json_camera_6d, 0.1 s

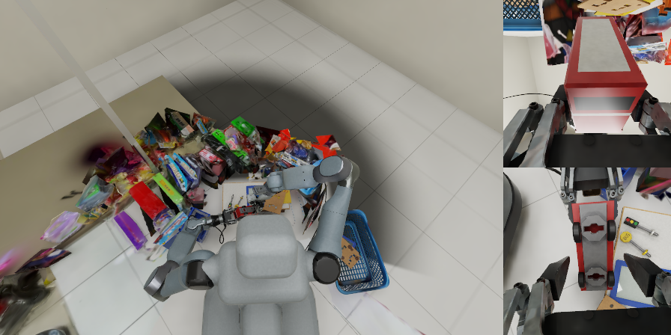R -5 232 1390, -43 55 71, -31 -83 46, 69. L -46 263 1418, 95 -23 21, -30 -84 45, 50. Camera 1647, -1 -47 -88
{"right": {"position": [-0.005, 0.232, 1.390], "rotation": [-0.849, 0.022, -0.528, -0.307, -0.833, 0.460], "gripper": 0.069}, "left": {"position": [-0.046, 0.263, 1.418], "rotation": [-0.077, 0.489, 0.869, -0.302, -0.842, 0.447], "gripper": 0.050}}

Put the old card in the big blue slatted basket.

{"right": {"position": [-0.011, 0.239, 1.398], "rotation": [-0.848, 0.022, -0.529, -0.308, -0.833, 0.459], "gripper": 0.068}, "left": {"position": [-0.046, 0.263, 1.418], "rotation": [-0.077, 0.489, 0.869, -0.302, -0.842, 0.447], "gripper": 0.009}}
